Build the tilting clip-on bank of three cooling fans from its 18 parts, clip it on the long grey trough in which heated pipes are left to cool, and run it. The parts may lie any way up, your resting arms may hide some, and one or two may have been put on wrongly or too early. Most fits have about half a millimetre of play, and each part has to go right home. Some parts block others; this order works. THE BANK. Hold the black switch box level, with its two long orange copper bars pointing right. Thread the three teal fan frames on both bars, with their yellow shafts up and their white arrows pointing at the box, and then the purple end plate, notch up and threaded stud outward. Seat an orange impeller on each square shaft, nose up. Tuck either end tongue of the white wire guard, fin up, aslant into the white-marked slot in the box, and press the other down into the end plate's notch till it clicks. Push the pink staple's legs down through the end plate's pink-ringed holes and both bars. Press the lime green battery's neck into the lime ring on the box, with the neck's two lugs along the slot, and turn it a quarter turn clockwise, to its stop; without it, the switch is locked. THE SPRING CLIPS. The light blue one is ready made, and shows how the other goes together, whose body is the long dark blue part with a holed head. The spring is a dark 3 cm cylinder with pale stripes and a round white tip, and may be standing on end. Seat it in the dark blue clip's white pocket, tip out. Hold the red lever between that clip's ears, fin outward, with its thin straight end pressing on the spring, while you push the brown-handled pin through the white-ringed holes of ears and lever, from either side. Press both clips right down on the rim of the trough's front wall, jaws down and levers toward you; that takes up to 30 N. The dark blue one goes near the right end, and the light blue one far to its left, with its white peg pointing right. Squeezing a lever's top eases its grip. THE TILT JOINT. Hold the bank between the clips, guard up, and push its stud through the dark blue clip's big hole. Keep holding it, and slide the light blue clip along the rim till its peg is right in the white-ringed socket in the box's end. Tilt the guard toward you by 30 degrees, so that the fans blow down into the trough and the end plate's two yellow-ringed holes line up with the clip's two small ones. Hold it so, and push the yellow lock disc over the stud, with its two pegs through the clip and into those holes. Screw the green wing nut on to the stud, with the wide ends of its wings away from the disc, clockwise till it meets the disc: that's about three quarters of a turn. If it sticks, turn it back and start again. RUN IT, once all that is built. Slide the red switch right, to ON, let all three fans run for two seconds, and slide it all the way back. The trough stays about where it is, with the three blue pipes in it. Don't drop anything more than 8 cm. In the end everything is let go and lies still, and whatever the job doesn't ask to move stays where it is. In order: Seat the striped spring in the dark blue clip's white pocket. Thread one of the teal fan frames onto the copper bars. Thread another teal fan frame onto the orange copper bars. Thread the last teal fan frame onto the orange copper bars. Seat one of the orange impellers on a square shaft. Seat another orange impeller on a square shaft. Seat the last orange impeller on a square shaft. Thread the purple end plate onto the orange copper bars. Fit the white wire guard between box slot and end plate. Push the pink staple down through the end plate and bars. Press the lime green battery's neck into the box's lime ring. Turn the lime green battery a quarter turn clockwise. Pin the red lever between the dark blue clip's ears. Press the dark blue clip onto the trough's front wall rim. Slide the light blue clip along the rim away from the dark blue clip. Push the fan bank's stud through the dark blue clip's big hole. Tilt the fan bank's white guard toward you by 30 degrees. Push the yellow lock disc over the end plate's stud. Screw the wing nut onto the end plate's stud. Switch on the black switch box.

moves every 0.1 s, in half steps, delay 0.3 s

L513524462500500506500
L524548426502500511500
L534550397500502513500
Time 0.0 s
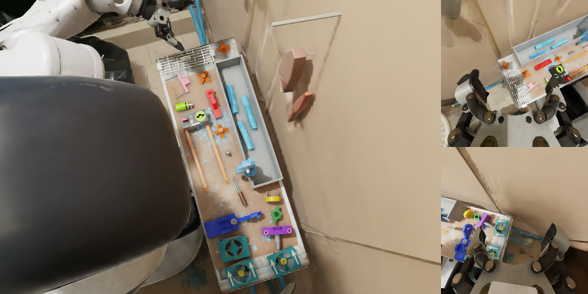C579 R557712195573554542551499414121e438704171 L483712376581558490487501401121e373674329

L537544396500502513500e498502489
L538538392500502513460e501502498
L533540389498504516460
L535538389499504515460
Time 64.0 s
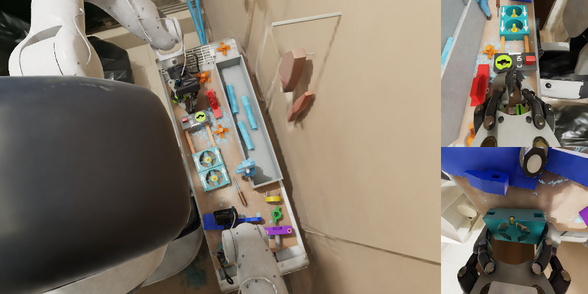C579 R513763216494598479597510520099e531644178 L479753326529549418406500467000e419655379

hold
hold
hold
hold
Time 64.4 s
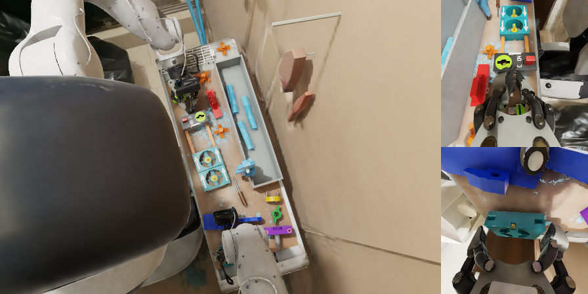C579 R513763216494598479597510520119e531644177 L479753326529549418406500467000e419655379

hold
R500490500
R500480500
R501482504516500503500
R500488506530500504500
R502490501534502506500
R497490501534502506500
R502488501534504506500e453500409
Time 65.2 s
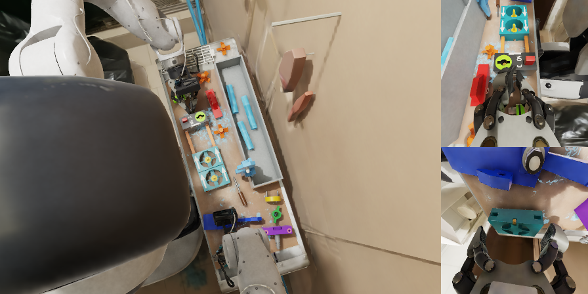C579 R513760218492599490597510522119e529642171 L479753326529549418406500467000e419655379

R499488502536502506500e448504412
R501490503536504506500
R500492500534504506500
R502494501534504506500
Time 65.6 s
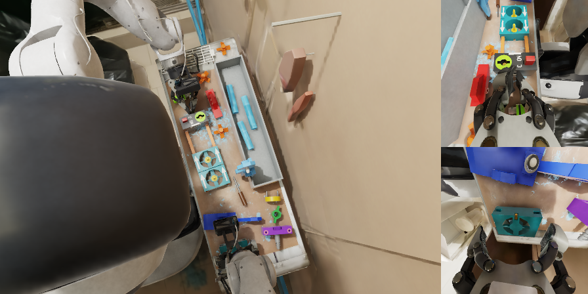C579 R513758219488598516596508526119e521640155 L479753326529549418406500467000e419655379

R504496499534504506500
R504498499534504506500
R503500499533502508500
R501502498533502508500
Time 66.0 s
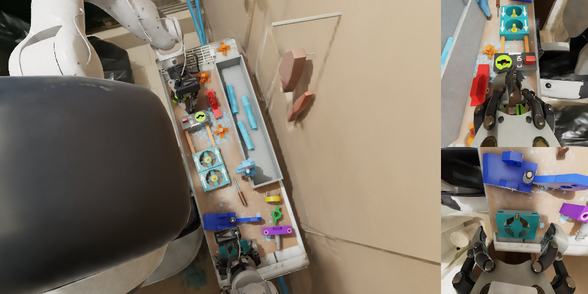C579 R512757220484591538596506527119e513641144 L479753326529549418406500467000e419655379

R501504498532502507500e475526481
R499504497532502507500e483528488
R502502501534504506500
R502504501534502506500
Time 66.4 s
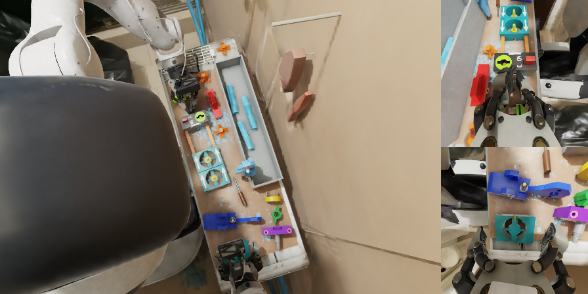C579 R512756222480577561596503528119e507644138 L479753326529549418406500467000e419655379

R499504502534500506500
R500506500518500504500
R499508497
hold
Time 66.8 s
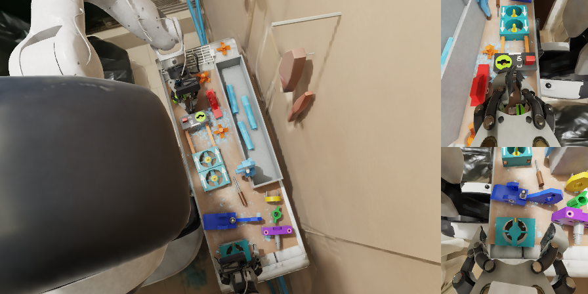C579 R512754223477554581596500528119e506649138 L479753326529549418406500467000e419655379

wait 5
R503502499510502501500
R503502497521506505500
R501510492523506508500
R499512491523506508500
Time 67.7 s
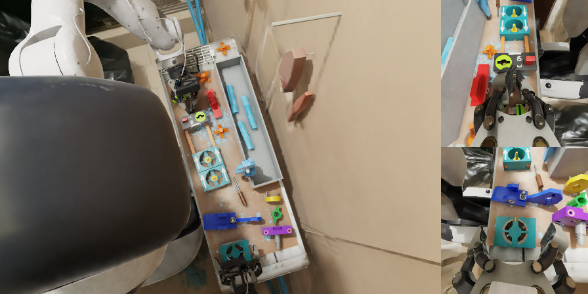C579 R512755223477550583596500527119e508653140 L479753326529549418406500467000e419655379

R498516495513502505500
R495520496
R500514500502500501500
R502510501
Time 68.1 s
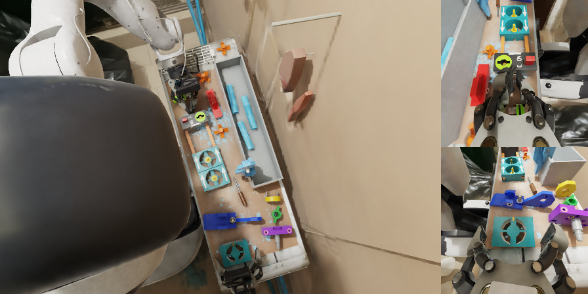C579 R513756222478536591597500523119e509658143 L479753326529549418406500467000e419655379

R500506500500500500460
R500502500500500500460
R500500500500500500460
R500500500500500500460
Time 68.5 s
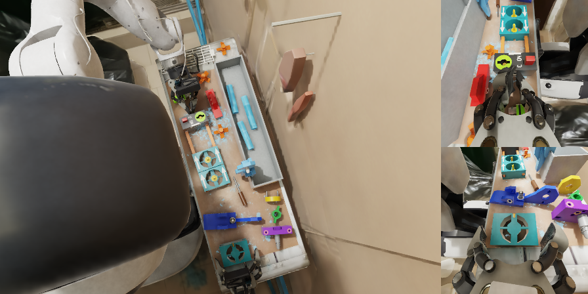C579 R513758221478535591597501523107e510660145 L479753326529549418406500467000e419655379

R500500500500500500460
R500500500500500500460
hold
hold
